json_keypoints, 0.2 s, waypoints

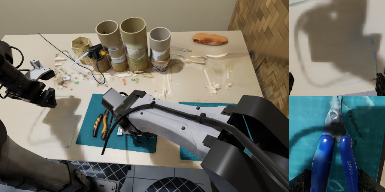R 220 76 21, 19 -1 -98, 3 -100 1, 53. L 243 432 114, -1 0 -100, -15 -99 1, 93. Camera 44 2 572, 49 14 -86, 15 -99 -8
{"right": {"points": [196.4, 76.9, 138.6, 218.2, 112.6, 20.4, 220.8, 39.9, 21.3]}, "left": {"points": [244.6, 432.8, 233.9, 234.4, 376.3, 114.2, 251.8, 488.4, 113.6]}}

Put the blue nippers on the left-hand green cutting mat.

{"right": {"points": [202.0, 75.1, 139.4, 229.8, 115.3, 21.9, 231.2, 30.5, 23.8]}, "left": {"points": [244.9, 432.8, 234.0, 234.7, 376.1, 114.3, 252.1, 488.7, 113.7]}}
